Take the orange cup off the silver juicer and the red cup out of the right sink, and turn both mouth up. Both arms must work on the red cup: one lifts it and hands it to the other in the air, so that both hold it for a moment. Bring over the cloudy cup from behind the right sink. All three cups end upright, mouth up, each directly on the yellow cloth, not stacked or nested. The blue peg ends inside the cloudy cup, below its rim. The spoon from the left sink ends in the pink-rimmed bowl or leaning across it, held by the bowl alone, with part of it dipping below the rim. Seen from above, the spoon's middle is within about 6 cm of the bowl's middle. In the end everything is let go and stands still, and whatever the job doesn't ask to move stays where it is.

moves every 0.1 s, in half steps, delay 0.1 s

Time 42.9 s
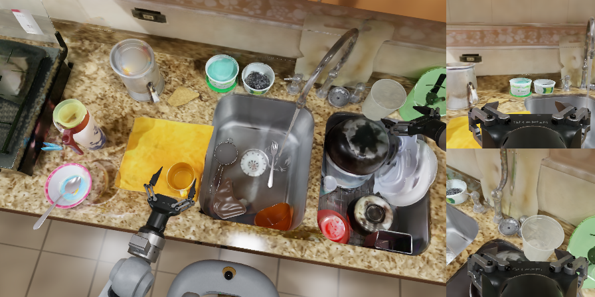C571 R625717360479573565592492538102e636631225 L471720310532514594595501468100e405708159

R475522546497502490500e463476566
R482520531495500493500e471486549
R489512518e482492529
R499506506e494496511
R502504502
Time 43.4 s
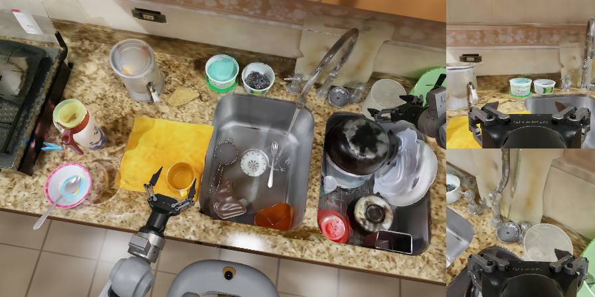C571 R621720366482575563592490538102e631627236 L471720310532514594595501468100e405708159

hold
hold
hold
hold
R497512509500500500471
R494524517500500498471
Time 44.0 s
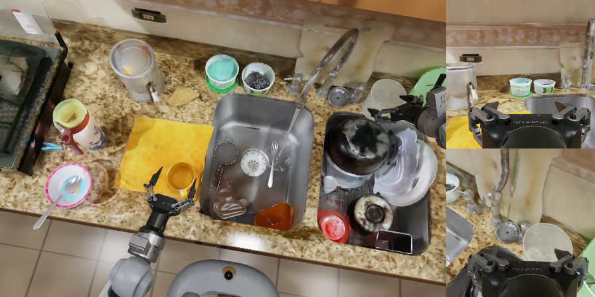C571 R621721367482575563592490538095e630628238 L471720310532514594595501468100e405708159

R491530522500500498460
R489526524502500500467
R492530527500500500468
R491536532500500500481
R492524526500500500491
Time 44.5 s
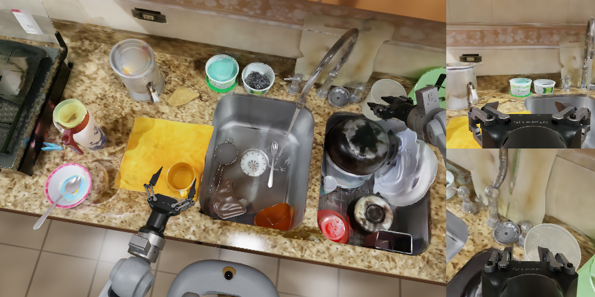C571 R619729373483575563592489538038e628631244 L471720310532514594595501468100e405708159

R498514512
R500506510
R496508511
R495506507500500500464
R499500504502500500464
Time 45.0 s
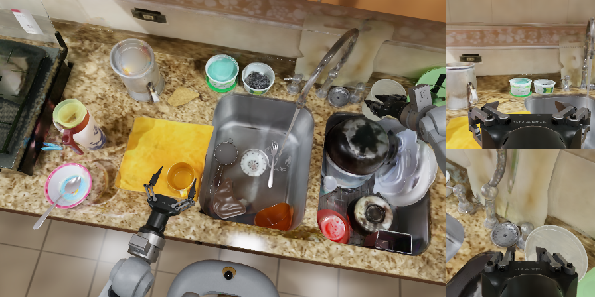C571 R618732375483576563592489538016e626633248 L471720310532514594595501468100e405708159

R500498502502500500476
R498500500500500500494
R500500500500500500494
R500500500500500500494
R499452490
R497406480
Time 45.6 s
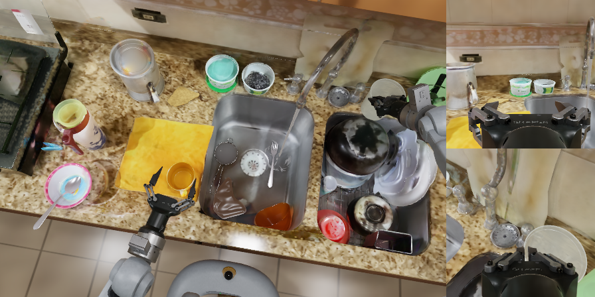C571 R618727374483576563592489538007e626630245 L471720310532514594595501468100e405708159

R495372483
R493376479
R496428486
R499474496
R499504496
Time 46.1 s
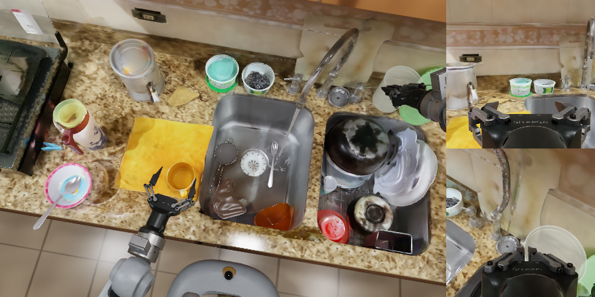C571 R617708371483575564592489538007e628622238 L471720310532514594595501468100e405708159

hold
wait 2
R488498490498496502494e503498493
R456494460495486507494e511494476
R411486420492472511494e519490453
R371478382488458514494e526490433
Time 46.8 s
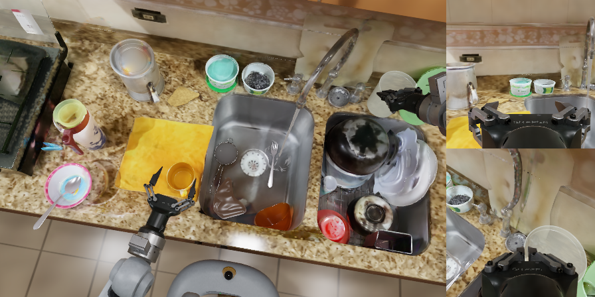C571 R608708362474577558588494548007e630622232 L471720310532514594595501468100e405708159

R343470346486448516494e528494419
R331462315488440516494e531500410
R333458293488436514494e530508406
R350462284487438510494e527518411
R374466295491442505494e523522422
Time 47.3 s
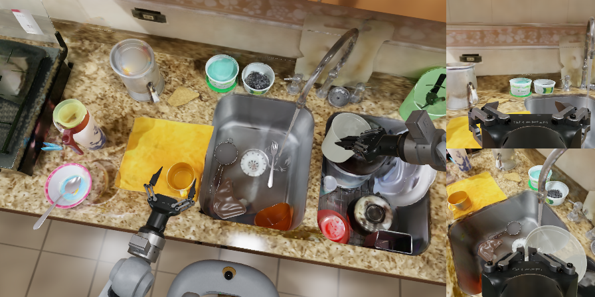C571 R570700315442578524552512585007e636622213 L471720310532514594595501468100e405708159

R402472319494448501494e518524435
R434480358496460501494e513522452
R461488413498476500494e508516471
R485496466500490500494e504508487
R495498493
